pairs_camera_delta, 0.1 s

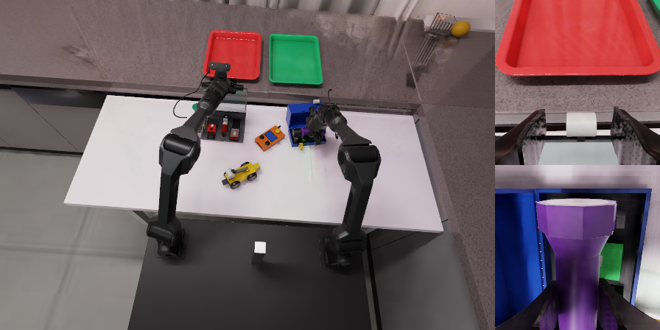R 271 -147 1141, -5 16 99, 12 98 -15, 30. L -91 -332 1067, 6 -45 89, 100 9 -2, 51. Camera 995, 2 -46 -89

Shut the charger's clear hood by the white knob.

R: rotation rx=+0.0 ry=+0.0 rz=-0.2 grip=+16 | L: position x=+1 y=+1 z=+1 rotation rx=+0.0 ry=+0.2 rz=+0.4 grip=-33
